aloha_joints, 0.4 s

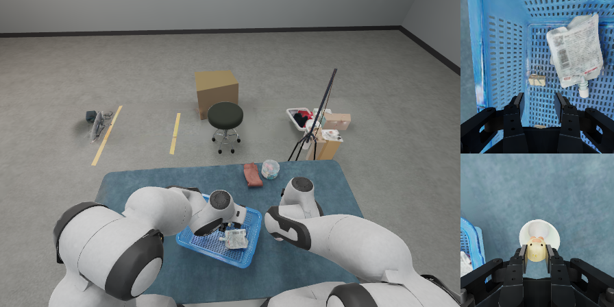R joints 8 -23 -14 -169 -10 145 -21, 324 -269 140, 0 0 -100, -36 -93 0, 23. L joints -1 4 -32 -153 26 168 6, 373 -22 100, 21 -7 -98, -92 31 -22, 40. Camera -53 -18 1082, 64 -3 -77, -4 -100 0
[-0.019, 0.067, -0.567, -2.675, 0.455, 2.927, 0.097, 0.47, 0.141, -0.409, -0.248, -2.943, -0.166, 2.537, -0.363, 0.27]

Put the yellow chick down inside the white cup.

[-0.033, 0.092, -0.555, -2.653, 0.494, 2.921, 0.059, 0.47, 0.132, -0.407, -0.254, -2.949, -0.175, 2.546, -0.371, 0.00]
